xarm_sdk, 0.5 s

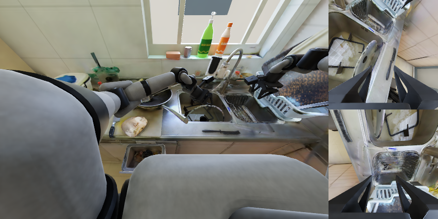R 500 -472 182, 7 -5 -100, 100 -6 7, 59. L 463 -186 151, -4 -77 -63, -86 -30 42, 54. Base. Camera 64 62 501, 70 0 -72, 0 -100 0
right.set_servo_cartesian([500.3, -472.1, 181.7, 176.1, 2.5, 86.6])
right.set_gripper_position(558)
left.set_servo_cartesian([462.7, -186.3, 151.2, 146.5, -40.6, -47.6])
left.set_gripper_position(511)
base.move(0.0, 0.0, 0.0)

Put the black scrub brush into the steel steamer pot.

right.set_servo_cartesian([500.2, -472.2, 181.7, 176.0, 2.5, 86.6])
right.set_gripper_position(563)
left.set_servo_cartesian([386.0, -237.2, 86.9, 167.5, -33.0, -76.0])
left.set_gripper_position(519)
